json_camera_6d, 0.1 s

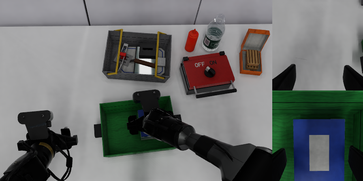R 42 97 910, -5 7 100, 99 -12 6, 80. L -224 115 802, -6 -21 98, 100 -9 4, 59. Camera 924, 0 -43 -90
{"right": {"position": [0.042, 0.097, 0.910], "rotation": [-0.124, -0.990, 0.062, 0.991, -0.120, 0.059], "gripper": 0.080}, "left": {"position": [-0.224, 0.115, 0.802], "rotation": [-0.081, -0.972, -0.219, 0.995, -0.091, 0.037], "gripper": 0.059}}

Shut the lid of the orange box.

{"right": {"position": [0.057, 0.076, 0.876], "rotation": [-0.121, -0.990, 0.066, 0.992, -0.118, 0.053], "gripper": 0.081}, "left": {"position": [-0.224, 0.115, 0.802], "rotation": [-0.081, -0.972, -0.219, 0.995, -0.091, 0.038], "gripper": 0.060}}
